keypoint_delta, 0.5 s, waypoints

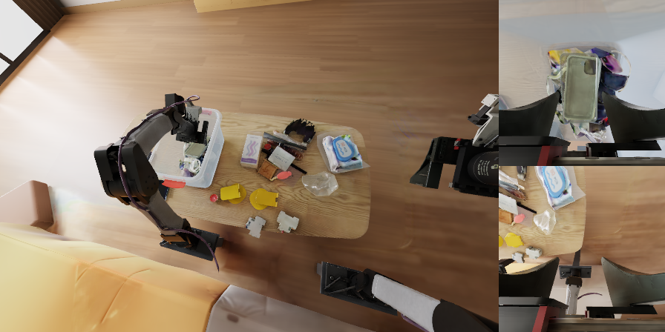R 389 414 131, 9 89 45, 98 1 -22, 87. L -319 645 439, 6 92 38, 98 2 -22, 86. Camera 728, -10 90 42, 99 11 0

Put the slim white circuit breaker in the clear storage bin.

R500500500 L542363455504505483498503496
